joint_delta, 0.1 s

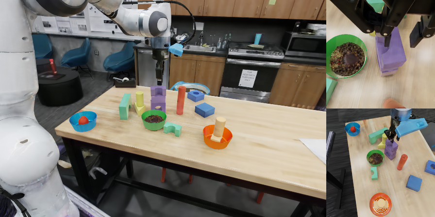R joints -12 10 9 -105 -2 115 -115, 608 -43 177, -1 0 -100, 93 36 -1, 35. Camera -124 -427 505, 77 39 -50, 45 -89 2

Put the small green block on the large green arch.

R479443485456516491497499
